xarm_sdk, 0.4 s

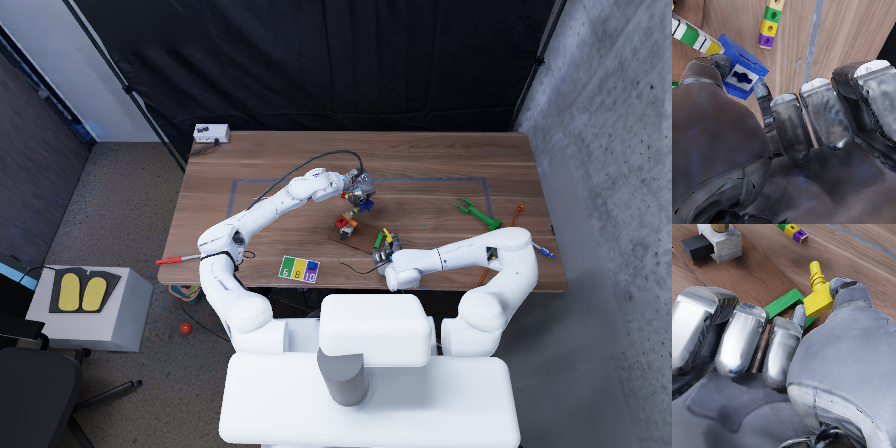R 453 -124 82, 99 8 -9, 11 -39 92, 30, tips -52 -146 239, -50 -187 240, -25 -147 137, -3 -149 133, 15 -155 126. L 581 -24 141, 20 19 -96, 74 -68 2, 25, tips -71 149 226, -72 185 227, -35 153 129, -16 156 127, 5 164 120. Camera -160 41 1321, 48 2 -88, -1 -100 -2
right.set_servo_cartesian([453.4, -124.3, 82.1, 95.3, -23.1, 92.5])
right.set_gripper_position(270)
right.move_thumb(-52.0, -145.7, 238.7)
right.move_index(-49.9, -186.8, 239.7)
right.move_middle(-24.6, -146.6, 136.6)
right.move_ring(-3.2, -148.6, 133.4)
right.move_little(15.0, -154.6, 125.9)
left.set_servo_cartesian([580.7, -23.5, 140.5, 178.8, -15.7, 47.7])
left.set_gripper_position(230)
left.move_thumb(-71.0, 149.2, 226.3)
left.move_index(-71.6, 185.1, 227.4)
left.move_middle(-34.5, 152.9, 128.6)
left.move_ring(-15.7, 155.7, 126.7)
left.move_little(5.2, 164.0, 119.7)

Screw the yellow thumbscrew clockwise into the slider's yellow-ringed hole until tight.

right.set_servo_cartesian([515.6, -112.5, 108.9, 87.5, 2.3, 103.0])
right.set_gripper_position(0)
right.move_thumb(-52.1, -145.6, 238.7)
left.set_gripper_position(0)
left.move_index(-71.5, 185.0, 227.4)
left.move_ring(-15.7, 155.6, 126.9)
